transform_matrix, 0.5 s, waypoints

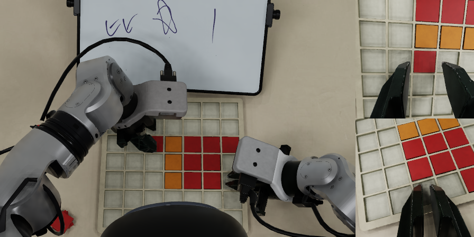R 253 -101 14, 22 68 -70, 95 -30 1, 8. L 320 18 28, -12 -37 -92, -99 1 13, 33. Camera -4 7 864, 39 -3 -92, -4 -100 2
right matrix: 0.200 0.954 0.222 0.253 0.666 -0.298 0.684 -0.101 0.719 0.011 -0.695 0.014; gripper: 0.008
left matrix: 0.038 -0.992 -0.124 0.320 -0.928 0.011 -0.372 0.018 0.370 0.129 -0.920 0.028; gripper: 0.033

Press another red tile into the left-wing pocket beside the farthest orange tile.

right matrix: 0.216 0.954 0.206 0.250 0.675 -0.298 0.675 -0.103 0.705 -0.006 -0.709 0.011
left matrix: 0.035 -0.991 -0.127 0.321 -0.925 0.015 -0.378 0.016 0.377 0.131 -0.917 0.030; gripper: 0.031
